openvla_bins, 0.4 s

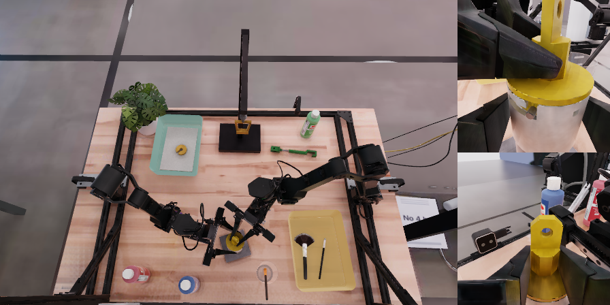R 21 270 854, -60 79 -9, -78 -56 26, 22. L 21 289 891, 95 29 5, -25 88 -41, 58. Camera 1025, -1 -43 -90

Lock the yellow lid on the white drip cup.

129 123 121 128 128 125 29 128 128 128 128 127 128 144
